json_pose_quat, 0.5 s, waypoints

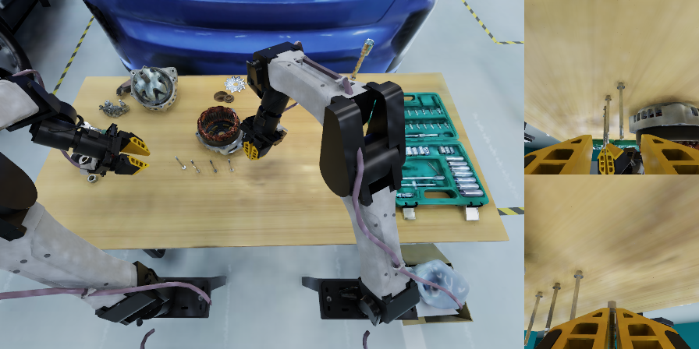R 339 34 68, -39 34 -86, -64 -76 -1, 2. L 313 311 89, 8 -62 -78, 99 15 -2, 31. Camera 59 5 557, 41 0 -91, 1 -100 0
{"right": {"position": [0.339, 0.034, 0.068], "rotation": [0.096, -0.905, 0.330, 0.250], "gripper": 0.002}, "left": {"position": [0.313, 0.311, 0.089], "rotation": [0.246, 0.613, 0.718, -0.220], "gripper": 0.031}}

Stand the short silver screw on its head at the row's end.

{"right": {"position": [0.331, 0.042, 0.047], "rotation": [0.093, -0.902, 0.329, 0.262], "gripper": 0.000}, "left": {"position": [0.312, 0.310, 0.088], "rotation": [0.245, 0.615, 0.716, -0.221]}}
